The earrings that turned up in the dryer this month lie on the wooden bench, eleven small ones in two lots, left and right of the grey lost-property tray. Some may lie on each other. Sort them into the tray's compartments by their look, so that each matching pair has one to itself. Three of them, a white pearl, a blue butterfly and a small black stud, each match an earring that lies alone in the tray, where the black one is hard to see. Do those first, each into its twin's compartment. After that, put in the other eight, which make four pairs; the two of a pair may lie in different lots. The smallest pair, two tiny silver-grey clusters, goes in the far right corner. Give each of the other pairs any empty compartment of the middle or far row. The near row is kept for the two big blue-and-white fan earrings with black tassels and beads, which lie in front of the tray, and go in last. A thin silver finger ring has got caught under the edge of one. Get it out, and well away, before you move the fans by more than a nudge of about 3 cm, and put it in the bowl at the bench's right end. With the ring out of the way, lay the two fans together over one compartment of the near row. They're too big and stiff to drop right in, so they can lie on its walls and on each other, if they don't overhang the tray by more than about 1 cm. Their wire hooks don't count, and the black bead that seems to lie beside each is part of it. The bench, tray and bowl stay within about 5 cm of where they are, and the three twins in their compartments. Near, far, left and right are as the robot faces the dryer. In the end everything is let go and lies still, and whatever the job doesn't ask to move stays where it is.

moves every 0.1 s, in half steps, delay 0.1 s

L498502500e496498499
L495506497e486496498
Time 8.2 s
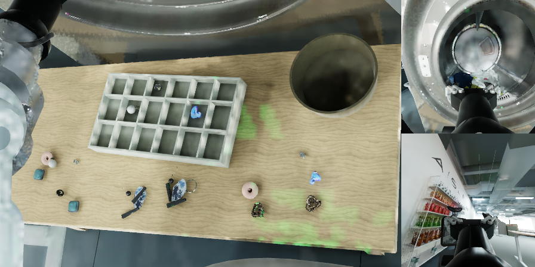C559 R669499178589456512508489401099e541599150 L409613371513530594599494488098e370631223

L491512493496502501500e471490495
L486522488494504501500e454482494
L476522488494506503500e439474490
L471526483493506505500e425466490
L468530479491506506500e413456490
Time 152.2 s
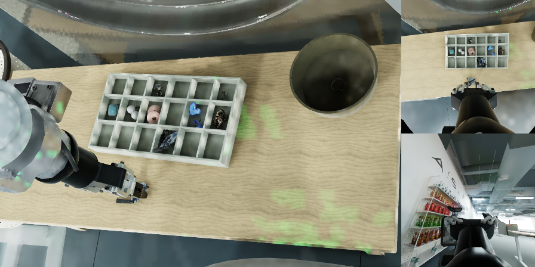C559 R669499178589456512508489401099e541599150 L394676302500600498597500476024e335532292

L508446511
L509474517
L503494506
hold
hold
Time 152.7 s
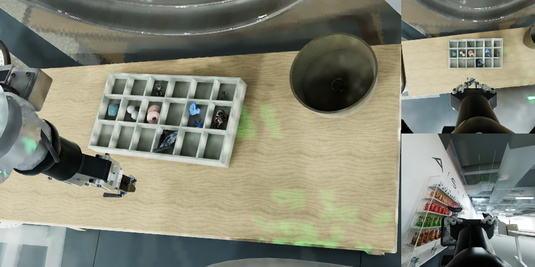C559 R669499178589456512508489401099e541599150 L395667302500600498597499476024e332527287

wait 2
L515488516
L527478530
L541476552
L544482557
L534492543
L528504534
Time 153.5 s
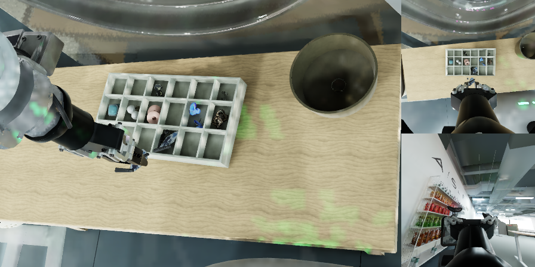C559 R669499178589456512508489401099e541599150 L403663310501600499597499477024e338525292

L527512528
L527514528
L516510513
L514510510e508518513
L516510511e506520511
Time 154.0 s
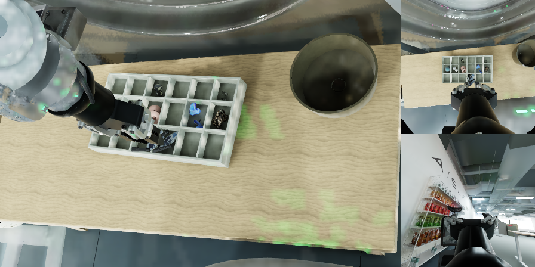C559 R669499178589456512508489401099e541599150 L408664317500600499597499476024e345526298

L514512512
L507510505
L504510501
L504514499500500500504
L502516500500500500490
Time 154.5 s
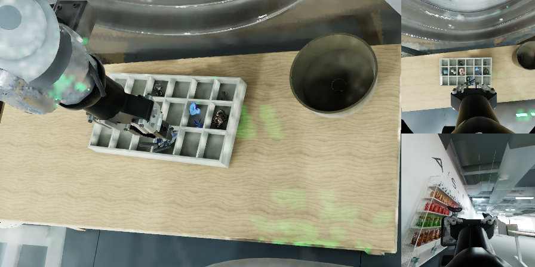C559 R669499178589456512508489401099e541599150 L410666318500600499597499476024e346528300

L502514500e494522501
L502512500500500500504e492524499
L502510498500498500514
L499508496500498500506
hold
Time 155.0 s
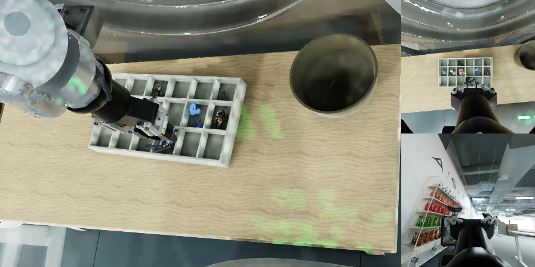C559 R669499178589456512508489401099e541599150 L410669319500600499597500477028e346531300

hold
hold
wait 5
L500482502
L500464502
L500448500500500500531
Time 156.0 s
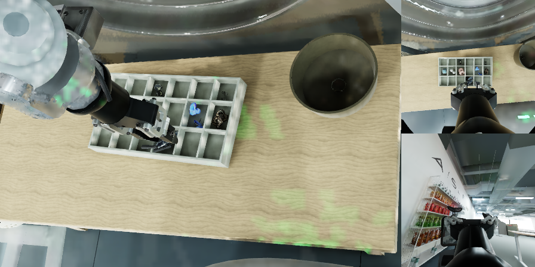C559 R669499178589456512508489401099e541599150 L410667318500600499597500477030e345531300

L499446496502500500531
L499442480502500500523
L496438462502500498508
L494440450e455482453
L491444447
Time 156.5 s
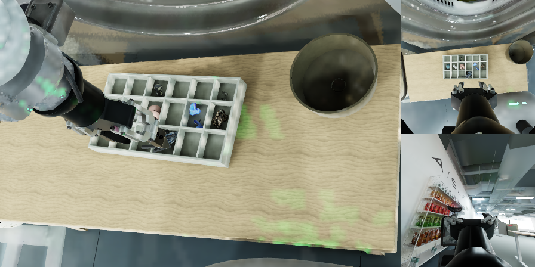C559 R669499178589456512508489401099e541599150 L409655311500600499597500476060e339525294

L497464470
L501484494
L498496502
hold
hold
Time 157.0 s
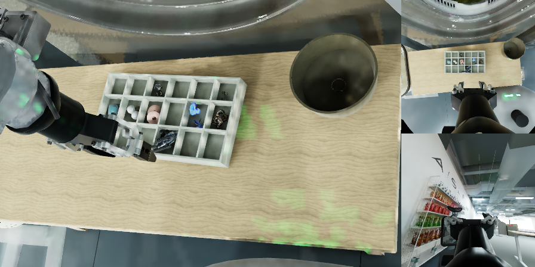C559 R669499178589456512508489401099e541599150 L409649306501600499597499476060e334524288

hold
hold
hold
hold
hold
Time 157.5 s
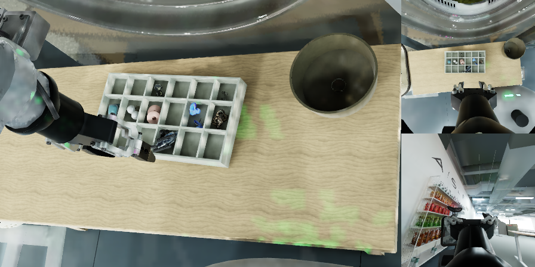C559 R669499178589456512508489401099e541599150 L408649306501600499597499477060e334523288

hold
hold
hold
hold
hold
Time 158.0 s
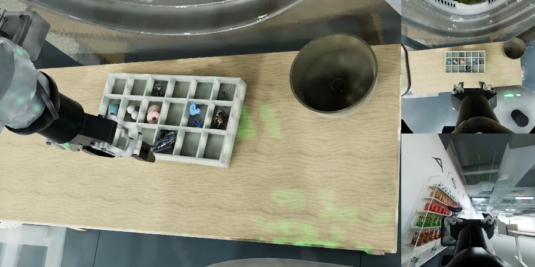C559 R669499178589456512508489401099e541599150 L408649306501600499597499477060e334523288

done
